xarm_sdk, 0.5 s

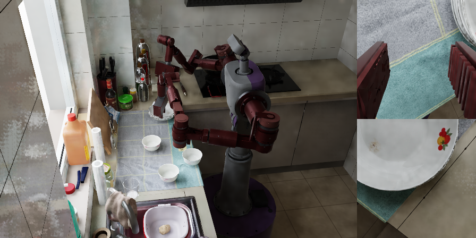R 391 -406 170, 18 21 -96, 65 -76 -5, 92. L 422 -168 134, -1 -32 -95, -39 -87 30, 34. Camera 511 1558 1278, -9 -82 -56, -99 11 0
right.set_servo_cartesian([391.3, -406.3, 169.8, -177.1, -15.9, 39.9])
right.set_gripper_position(850)
left.set_servo_cartesian([421.8, -168.0, 133.8, 162.3, -6.8, -22.2])
left.set_gripper_position(316)

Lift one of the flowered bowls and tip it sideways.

right.set_servo_cartesian([391.2, -406.2, 169.9, -177.1, -15.8, 39.9])
left.set_servo_cartesian([429.2, -76.7, 139.2, 191.0, -3.3, -52.7])
left.set_gripper_position(314)
